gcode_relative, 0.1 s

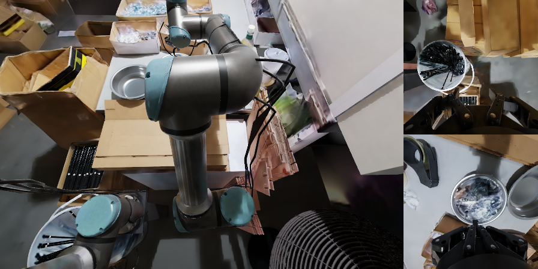R 776 -20 189, 36 8 -93, -22 98 0, 0. L -48 666 103, 0 -5 -100, -3 100 -5, 80. Camera -8 -88 754, 43 -5 -90, -5 -100 3

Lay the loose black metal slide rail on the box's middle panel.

T2 G91 G1 X33.3 Y-6.0 Z-8.5 A-0.6 B0.6 C-0.2 S79.8
